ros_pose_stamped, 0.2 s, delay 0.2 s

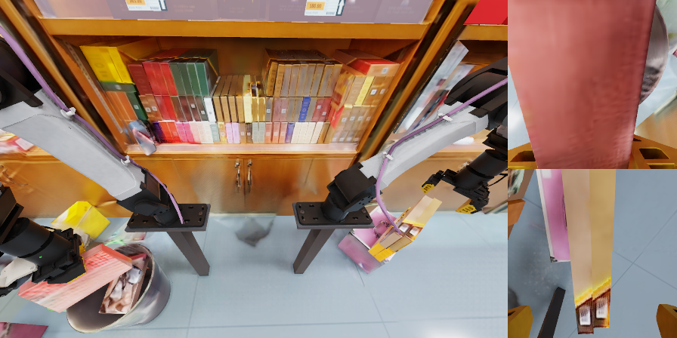R 66 -642 480, 0 -1 -100, -84 -55 0, 79. L -98 453 441, 0 1 -100, 79 61 0, 35. Camera -252 5 928, 73 -3 -69, -2 -100 1
right_pose: {position: {x: 0.0660, y: -0.6421, z: 0.4799}, orientation: {x: 0.880, y: -0.475, z: 0.004, w: 0.004}}
right_gripper: {position: 0.0791}
left_pose: {position: {x: -0.0980, y: 0.4529, z: 0.4409}, orientation: {x: -0.442, y: -0.897, z: -0.003, w: 0.002}}
left_gripper: {position: 0.0351}

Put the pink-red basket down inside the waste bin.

right_pose: {position: {x: 0.0658, y: -0.6412, z: 0.4779}, orientation: {x: 0.880, y: -0.475, z: 0.002, w: 0.001}}
right_gripper: {position: 0.0800}
left_pose: {position: {x: -0.0983, y: 0.4440, z: 0.4239}, orientation: {x: -0.443, y: -0.896, z: 0.003, w: -0.006}}
left_gripper: {position: 0.0000}
